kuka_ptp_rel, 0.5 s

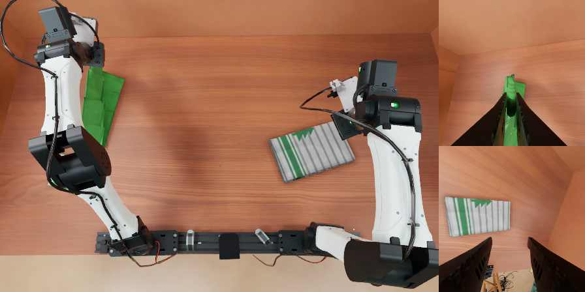R joints -6 80 81 -69 14 -30, 299 -322 240, 34 -28 -90, 29 -88 38, 58. L joints 15 121 114 -43 2 21, 539 398 209, 62 15 -77, -3 -98 -21, 12. Camera 12 12 890, 32 1 -95, 0 -100 -1

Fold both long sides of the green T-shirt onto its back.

R: GRIP(58.7)
L: PTP_REL {A1 -9.47, A2 -9.96, A3 -2.89, A4 4.44, A5 -5.34, A6 -6.37}
L: GRIP(0.0)
